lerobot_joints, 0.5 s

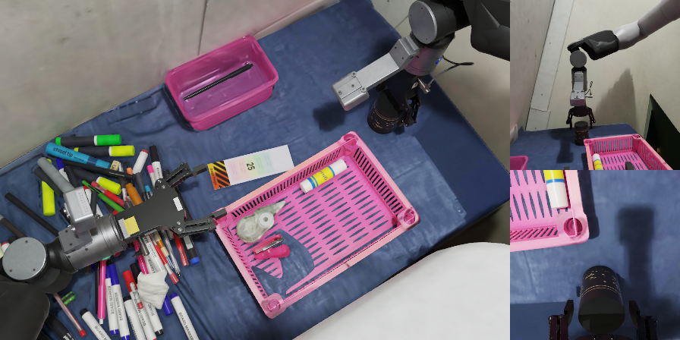R joints 43 70 -69 -89 -3 25 64, 364 -396 67, 1 0 -100, 99 -15 1, 70. L joints -50 34 98 -61 -72 -41 -63, 363 -18 171, -13 -99 0, -99 13 0, 70. Camera 124 51 900, 30 -19 -94, -54 -84 0
{"right_j1.pos": 43.4, "right_j2.pos": 70.1, "right_j3.pos": -68.9, "right_j4.pos": -88.8, "right_j5.pos": -2.8, "right_j6.pos": 24.7, "right_j7.pos": 63.9, "right_grip.pos": 99, "left_j1.pos": -50.4, "left_j2.pos": 33.7, "left_j3.pos": 97.6, "left_j4.pos": -61.0, "left_j5.pos": -71.7, "left_j6.pos": -41.1, "left_j7.pos": -62.6, "left_grip.pos": 99}

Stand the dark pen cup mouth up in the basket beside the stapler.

{"right_j1.pos": 43.4, "right_j2.pos": 69.9, "right_j3.pos": -68.9, "right_j4.pos": -88.7, "right_j5.pos": -3.0, "right_j6.pos": 24.2, "right_j7.pos": 64.0, "right_grip.pos": 56, "left_j1.pos": -50.4, "left_j2.pos": 33.7, "left_j3.pos": 97.6, "left_j4.pos": -61.0, "left_j5.pos": -71.7, "left_j6.pos": -41.1, "left_j7.pos": -62.6, "left_grip.pos": 100}
